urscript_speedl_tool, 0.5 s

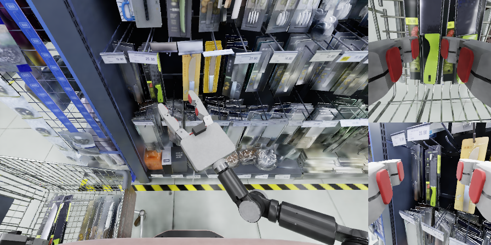R -39 447 471, -50 -19 85, 86 -1 50, 106. L -697 984 75, 10 99 3, 99 -11 6, 49. Base. Camera 1440, -2 77 64, 100 2 0

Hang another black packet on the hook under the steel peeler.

speedl(in_tool([-0.003, -0.002, -0.001, 0.00, 0.01, 0.00]), a=5) # right
rq_move(0) # right
speedl(in_tool([0.002, 0.000, 0.004, 0.00, 0.01, 0.01]), a=5) # left
rq_move(142) # left
set_base([0.000, 0.000, 0.000])
